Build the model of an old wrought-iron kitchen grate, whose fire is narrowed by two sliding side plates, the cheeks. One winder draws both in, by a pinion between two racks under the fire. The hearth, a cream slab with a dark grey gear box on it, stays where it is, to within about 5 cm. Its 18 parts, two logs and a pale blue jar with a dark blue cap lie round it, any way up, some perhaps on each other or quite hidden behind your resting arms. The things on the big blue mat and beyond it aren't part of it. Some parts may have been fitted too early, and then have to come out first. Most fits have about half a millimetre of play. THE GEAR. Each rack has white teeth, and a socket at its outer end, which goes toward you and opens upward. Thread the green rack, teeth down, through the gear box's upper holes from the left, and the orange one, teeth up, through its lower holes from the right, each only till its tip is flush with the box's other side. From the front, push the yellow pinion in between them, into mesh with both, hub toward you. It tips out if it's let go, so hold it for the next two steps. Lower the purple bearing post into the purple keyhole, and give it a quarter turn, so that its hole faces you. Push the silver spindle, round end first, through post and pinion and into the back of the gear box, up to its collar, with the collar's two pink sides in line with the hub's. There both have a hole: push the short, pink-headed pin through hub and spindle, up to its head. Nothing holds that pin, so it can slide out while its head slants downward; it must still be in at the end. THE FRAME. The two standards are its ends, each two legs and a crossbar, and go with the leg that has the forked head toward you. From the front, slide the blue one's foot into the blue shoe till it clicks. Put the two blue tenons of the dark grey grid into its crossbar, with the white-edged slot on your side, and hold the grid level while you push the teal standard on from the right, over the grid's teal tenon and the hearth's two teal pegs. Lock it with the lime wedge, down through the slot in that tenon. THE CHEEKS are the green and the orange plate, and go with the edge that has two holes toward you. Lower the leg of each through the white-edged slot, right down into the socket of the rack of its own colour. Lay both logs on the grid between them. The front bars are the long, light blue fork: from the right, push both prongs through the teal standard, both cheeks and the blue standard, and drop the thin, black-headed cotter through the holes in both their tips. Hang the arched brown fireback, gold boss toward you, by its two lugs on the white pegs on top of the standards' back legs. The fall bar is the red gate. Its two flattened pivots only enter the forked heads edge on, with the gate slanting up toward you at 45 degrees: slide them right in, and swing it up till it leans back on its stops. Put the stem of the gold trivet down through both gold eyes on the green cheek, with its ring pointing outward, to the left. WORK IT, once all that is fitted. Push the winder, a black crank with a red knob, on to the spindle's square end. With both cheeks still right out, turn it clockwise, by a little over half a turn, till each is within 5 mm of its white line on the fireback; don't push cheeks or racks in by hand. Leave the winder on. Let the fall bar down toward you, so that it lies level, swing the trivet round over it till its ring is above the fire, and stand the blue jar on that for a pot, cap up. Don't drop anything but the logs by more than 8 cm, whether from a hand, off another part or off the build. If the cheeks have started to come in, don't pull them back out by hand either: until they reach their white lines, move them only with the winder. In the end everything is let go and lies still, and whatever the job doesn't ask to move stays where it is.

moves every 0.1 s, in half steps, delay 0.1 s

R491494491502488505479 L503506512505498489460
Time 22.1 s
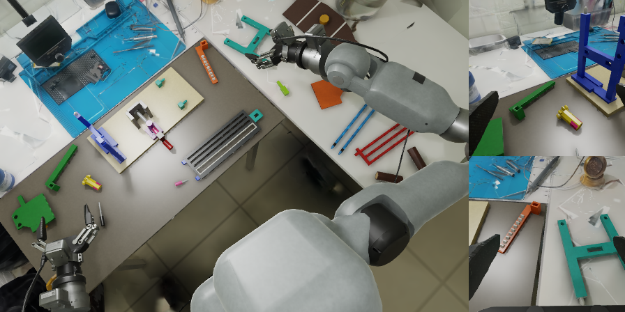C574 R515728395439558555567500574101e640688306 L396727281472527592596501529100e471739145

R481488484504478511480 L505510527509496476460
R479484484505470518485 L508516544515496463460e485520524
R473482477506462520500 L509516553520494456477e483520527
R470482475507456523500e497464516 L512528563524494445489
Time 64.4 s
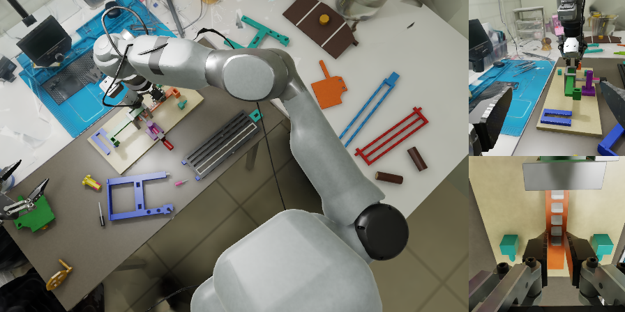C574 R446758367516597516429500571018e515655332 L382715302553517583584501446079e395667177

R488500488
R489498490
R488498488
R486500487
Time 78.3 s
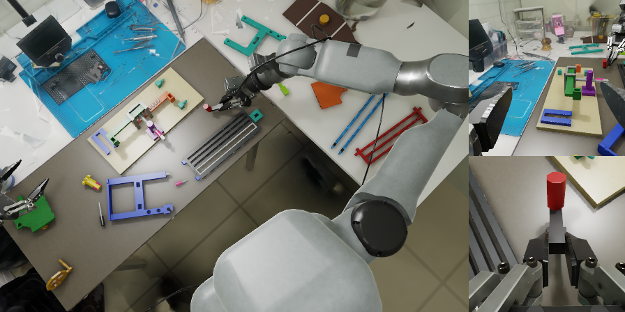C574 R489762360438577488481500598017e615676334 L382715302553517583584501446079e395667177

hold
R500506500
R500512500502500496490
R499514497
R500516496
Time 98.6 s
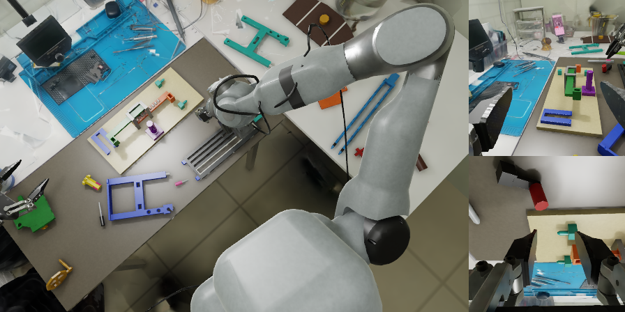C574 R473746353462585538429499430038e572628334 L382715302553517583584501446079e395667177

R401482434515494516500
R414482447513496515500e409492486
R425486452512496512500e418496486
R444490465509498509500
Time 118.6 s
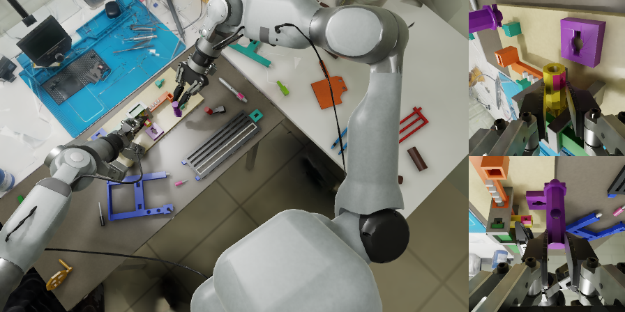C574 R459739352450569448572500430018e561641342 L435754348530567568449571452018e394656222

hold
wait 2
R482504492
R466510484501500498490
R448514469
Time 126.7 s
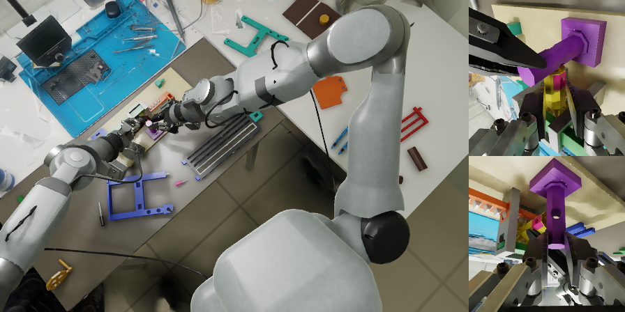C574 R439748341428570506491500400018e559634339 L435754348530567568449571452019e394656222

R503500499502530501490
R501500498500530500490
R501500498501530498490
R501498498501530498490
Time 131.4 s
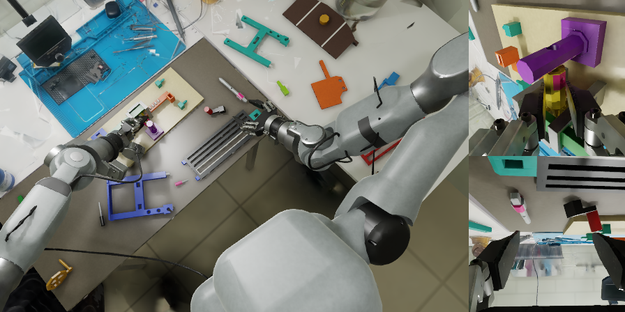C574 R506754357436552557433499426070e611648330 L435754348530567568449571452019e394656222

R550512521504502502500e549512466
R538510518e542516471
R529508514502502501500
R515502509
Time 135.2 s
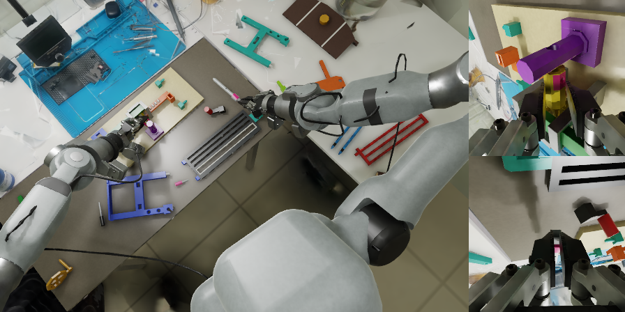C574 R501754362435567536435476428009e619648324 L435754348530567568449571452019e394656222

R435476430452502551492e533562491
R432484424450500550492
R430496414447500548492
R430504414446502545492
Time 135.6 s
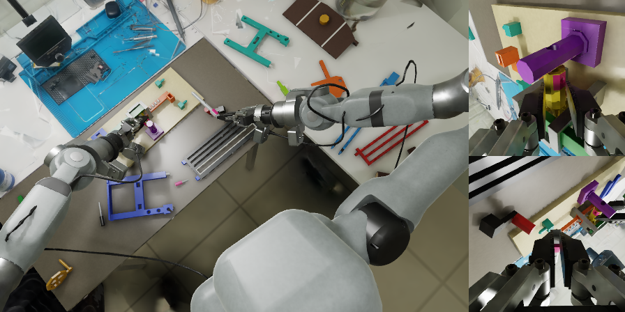C574 R486748346413546515454430446009e624659324 L435754348530567568449571452019e394656222

R430516412450498541492
R431524415453498540492
R443528429458498533492
R452530438462498529492
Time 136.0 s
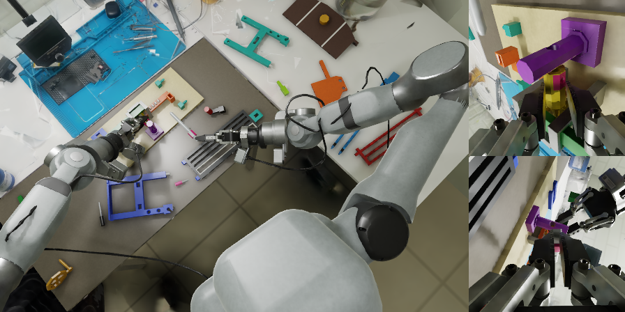C574 R471749330402519503481405476009e608668337 L435754348530567568449571452019e394656222

R460522457471500524492
R468520465479500517492
R475512477483500512492
R481508480486500511492e450524517
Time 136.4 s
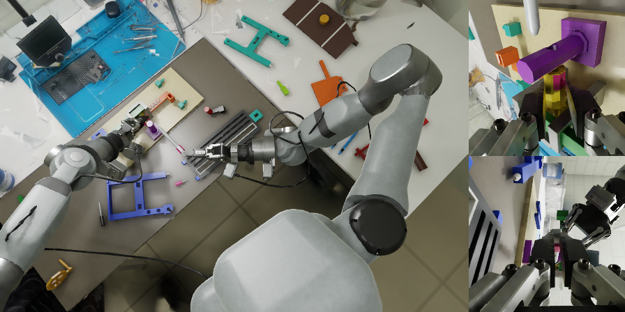C574 R464752321400503501497400496009e595680345 L435754348530567568449571452019e394656222

R489506490493500506492e464508512
R499508493
R503504499
hold
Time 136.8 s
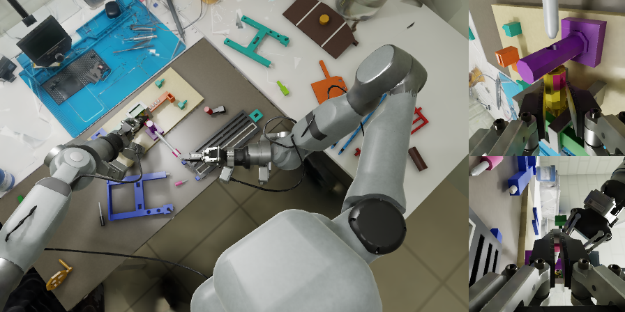C574 R461753319400499501501400500009e589682346 L435754348530567568449571452019e394656222

hold
R502504505503498499492
R502504510504498497492
R499502511
R496500505e481484507
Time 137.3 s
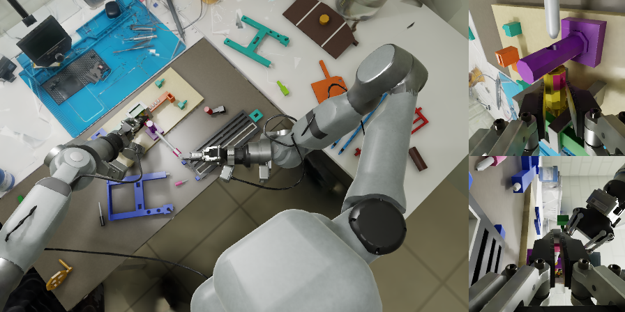C574 R462753320400500500500400499009e589682346 L435754348530567568449571452019e394656222

R496500505e477484507
R495500506
R496500509
R493498506
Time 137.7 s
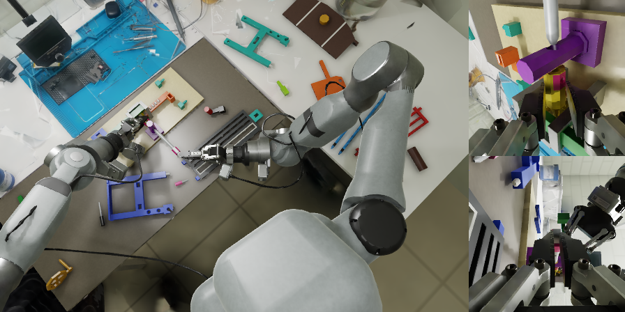C574 R461754321400501500499400499009e586680347 L435754348530567568449571452019e394656222

R493498506
R492496507e482488505
R491498509e478488505
R490500507
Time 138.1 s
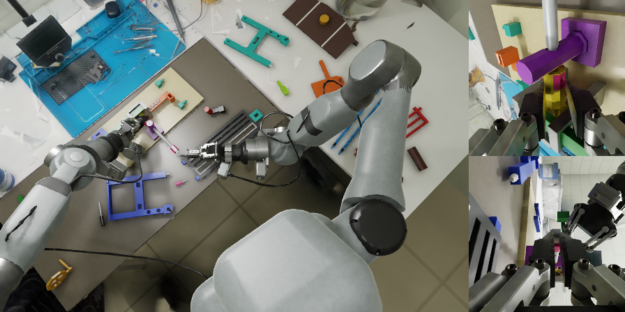C574 R460753322400500500500400499009e584679348 L435754348530567568449571452019e394656222

R489500510
R488500512
R492500507
R494500508
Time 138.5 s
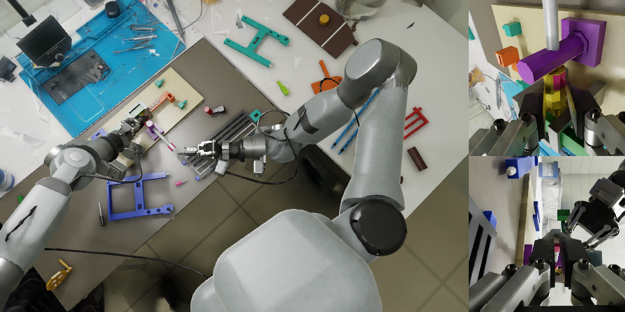C574 R458753324400500500500400499009e582678348 L435754348530567568449571452019e394656222

R490500511
R491502509e483490503
R495502506e483490503
R498502504
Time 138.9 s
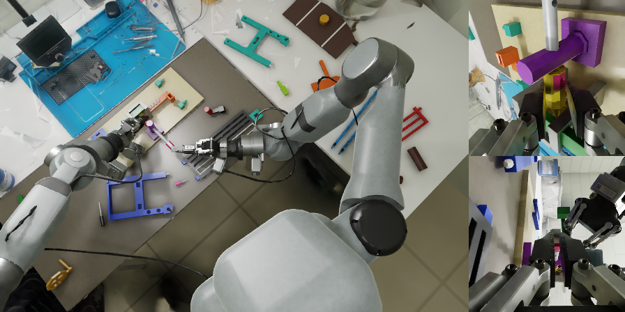C574 R456753325400500500500400499009e580678349 L435754348530567568449571452019e394656222

R498500504
R496500503
hold
hold
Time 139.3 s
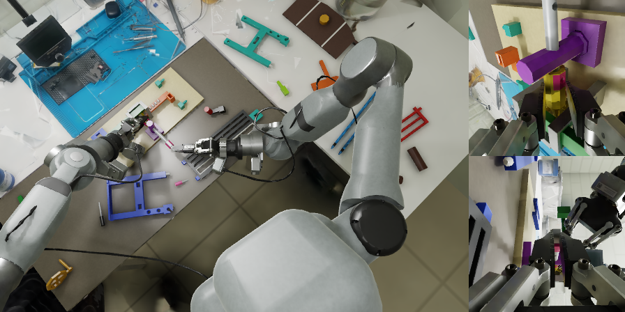C574 R456753326400500500500400499009e579677349 L435754348530567568449571452019e394656222

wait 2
R495500506 L500500500500498500514
R491500509 L500500500500498500508
R491500509 L500500500500500500506
R491500509
R490500511
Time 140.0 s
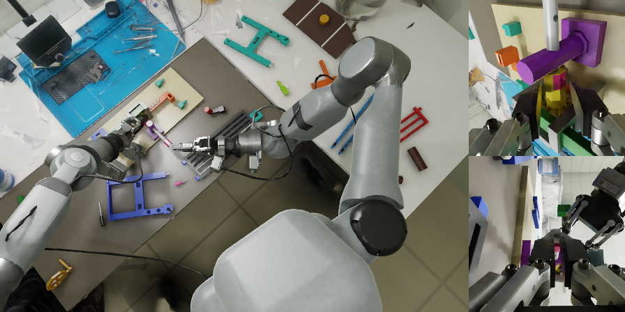C574 R455753327400500500500400499009e578677349 L435754348530567568449571452026e394656222

R491500509
R491500509
R490500511e481494502
R491500509e481494502
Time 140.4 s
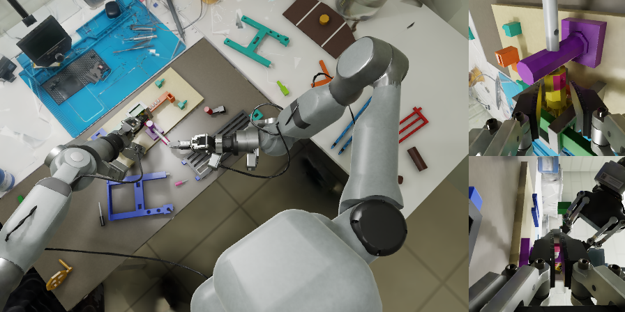C574 R453753329400500500500400499009e577677349 L435754348530567568449571452026e394656222

R493500506
R492500507
R492500507
R491500509
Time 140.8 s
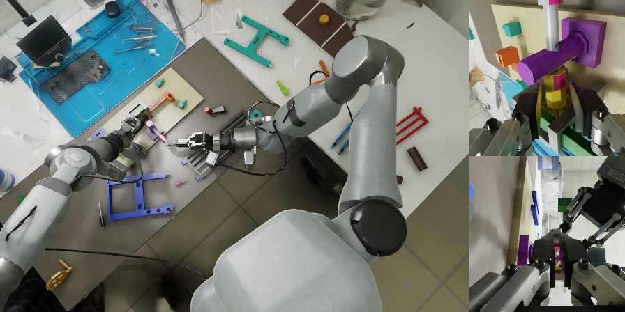C574 R451753330400501500499400499009e575676350 L435754348530567568449571452026e394656222

R490500511
R491500509
R491500509
R489500508
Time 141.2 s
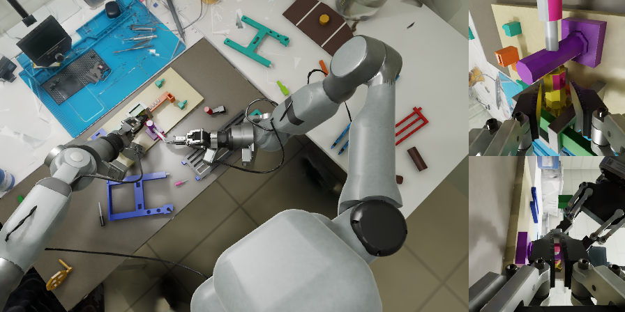C574 R450753332400500500500400499009e573676350 L435754348530567568449571452026e394656222

R492500507
R495500506
R496500505e486496502
R493500506e484494501
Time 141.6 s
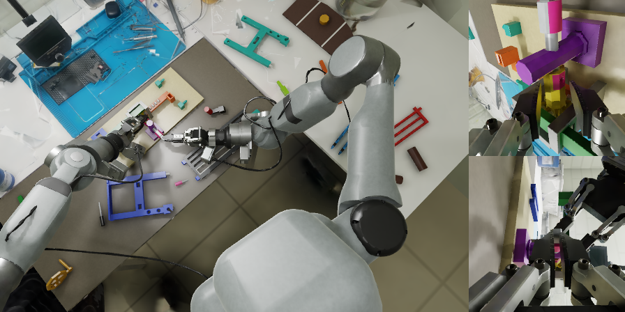C574 R448753334400501500500400499009e572676350 L435754348530567568449571452026e394656222

R496500505
R495500506
R492500507
R494500508
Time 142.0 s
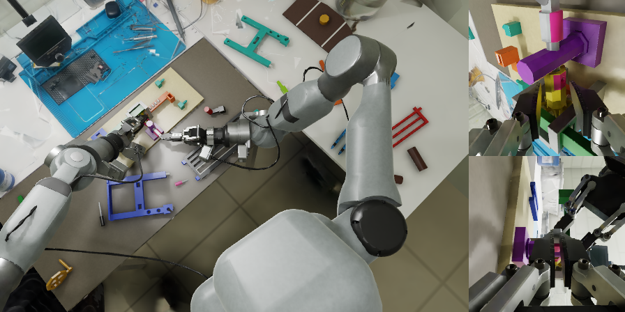C574 R447753335400501500499400499009e570676350 L435754348530567568449571452026e394656222

R495500506
R496500505
R496500503
hold
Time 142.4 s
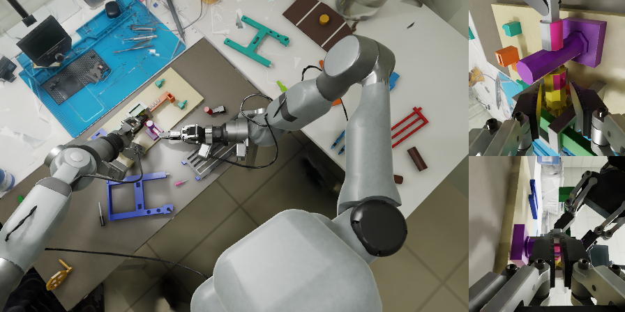C574 R446753336400501500499400499009e570676350 L435754348530567568449571452026e394656222

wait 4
R500500500500500500524
R500500500500500500524
R500500500500500500519
R501500498500500500506
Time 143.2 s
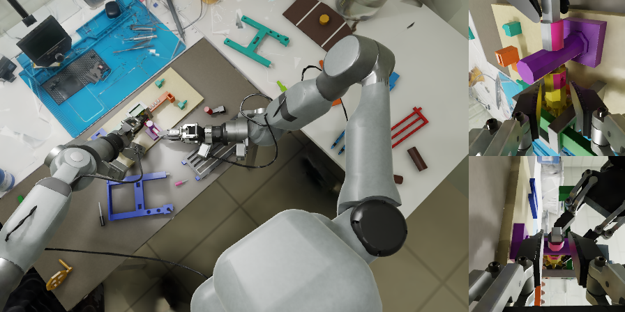C574 R446753336400501500499400499028e570676350 L435754348530567568449571452026e394656222

hold
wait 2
R509502500
R520502500
R530502501
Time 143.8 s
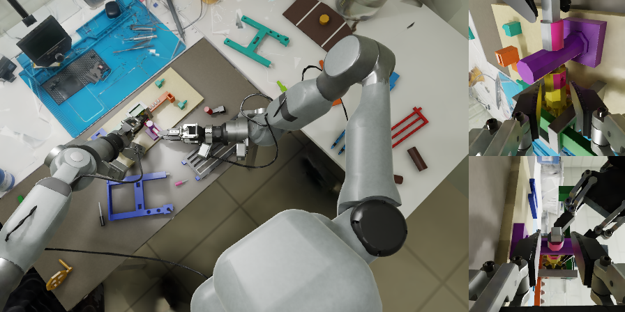C574 R447753336400500500500400498031e570676350 L435754348530567568449571452026e394656222

R530500501
R524498500
R513498500
R513498500
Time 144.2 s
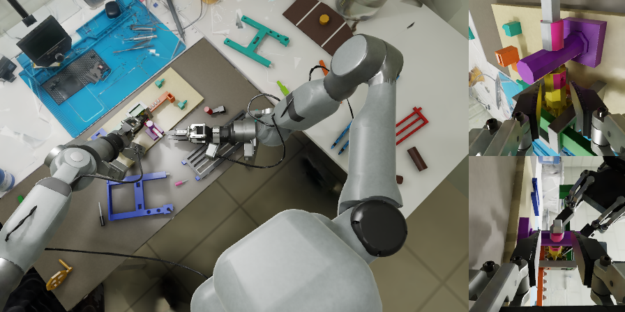C574 R451754336400501500499400498031e574675350 L435754348530567568449571452026e394656222

R515496500
R518498500
R516496499
R518498500
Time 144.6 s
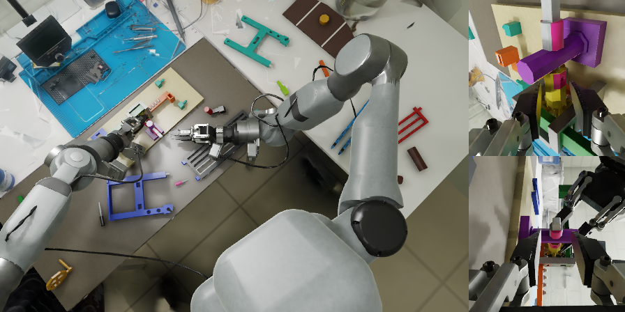C574 R454753336400501500499400499031e576674349 L435754348530567568449571452026e394656222

R513498501
R506498501
R503496499
hold
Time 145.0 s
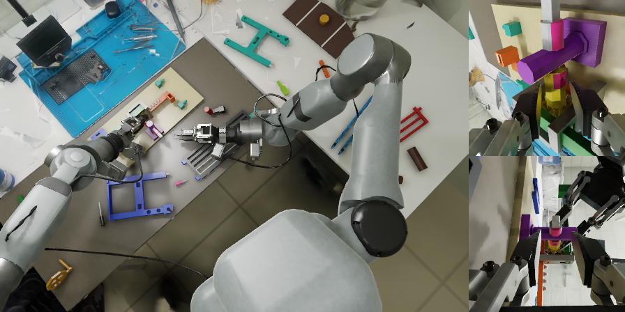C574 R456753336400501500499400499031e577674349 L435754348530567568449571452026e394656222

hold
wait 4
R511488510488502497518 L496490489
R522476519476504495518 L492480479
R536458532464506492513 L490472469498500499500
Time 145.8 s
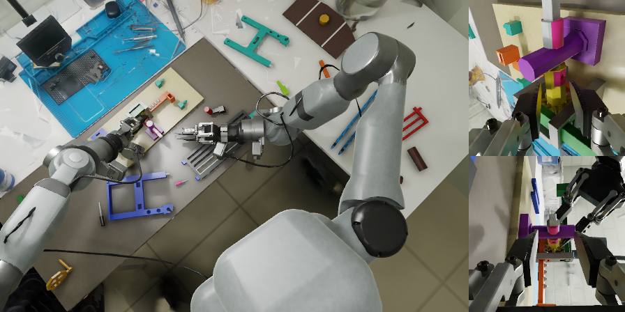C574 R458752337400502501498400505041e581671348 L434753347529567568449571452026e393655220

R543448535454506490500 L490474464495500497500
R553430547442508491500 L500482458486492491500
R561424553434508489500 L508490449477484487500
R565422564434506491500 L521498446472480485500
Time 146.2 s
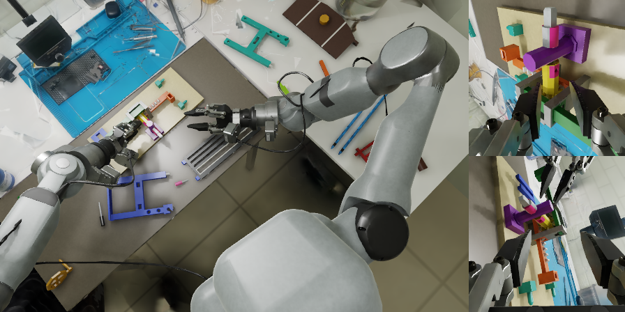C574 R468742345401511503491411544049e596660342 L433749339529571564455569444026e393652213

R562420571433504493500 L524504447471478482500
R562430580435504492500 L532510436462472478500
R563436582442502493500e566500458 L534512423455466474500
R559444578444500496500e554518470 L539506421454466472500
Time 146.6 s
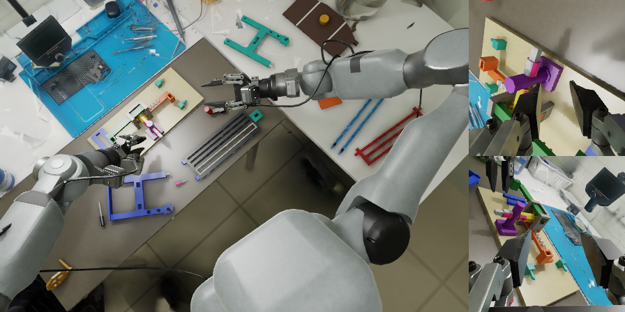C574 R480728358402519497487445582049e609650333 L438750326530581550479556420026e394649210

R553442580442500497500e534520483 L537508420452466471500
R545450574450498499500 L531508428457468473500
R539458567459498498500 L528508436462472478500
R530480549471500495500e511528501 L524508443467476480500
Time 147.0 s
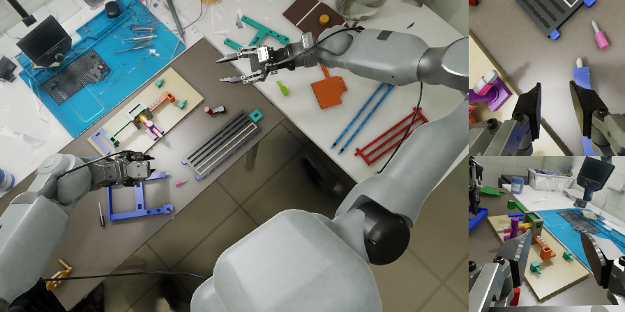C574 R490719370402518488485481597050e615653330 L446751311538588530511528404026e395647209

R521486536479500497500e513530500 L521508450471478482500
R516486527482500500500 L516506461477484487500
R512488526487500500500 L511506472483488490500
R508496515494500499500 L511506476486490491500
